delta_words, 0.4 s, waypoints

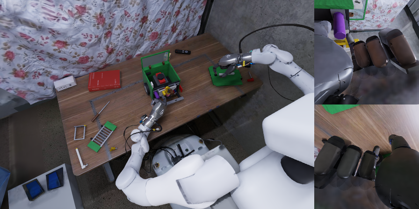R 402 772 686, 0 100 0, 61 0 -80, 29, tips -63 -142 232, -62 -181 230, -25 -142 141, -5 -144 132, 11 -151 128. L 0 846 555, -26 12 96, 62 -74 26, 34, tips -71 142 217, -73 188 220, -35 149 126, -22 154 116, -3 163 109. Camera 963, 0 86 51, 100 0 0

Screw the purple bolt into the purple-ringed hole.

R right 0 tipaway 0 open 2t500499500i500500500l500500500 L right 1 away 1 tipaway 0 close 34t503507498i503493498
